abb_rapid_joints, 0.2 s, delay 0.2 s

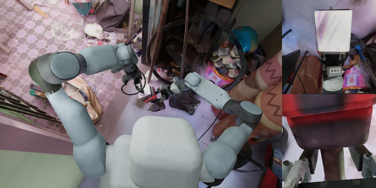R joints -2 49 -61 78 47 -3 -60, 397 3 279, -27 78 -56, 96 18 -20, 48. L joints -71 -68 125 -100 84 -21 -42, 417 67 438, -13 -37 -92, 96 18 -21, 101. Camera 3 53 1427, 35 2 -94, 7 -100 1
T_ROB_R: MoveAbsJ [-1.5,49.0,-60.7,77.7,46.6,-3.1,-59.7], vmax, fine, tool0;
T_ROB_R: g_MoveTo 47.8;
T_ROB_L: MoveAbsJ [-71.4,-67.8,125.1,-99.9,84.3,-21.1,-41.9], vmax, fine, tool0;
T_ROB_L: g_MoveTo 100.7;

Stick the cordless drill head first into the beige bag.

T_ROB_R: g_MoveTo 3.7;
T_ROB_L: MoveAbsJ [-66.2,-70.1,123.4,-99.4,82.3,-19.9,-36.7], vmax, fine, tool0;
T_ROB_L: g_MoveTo 101.4;
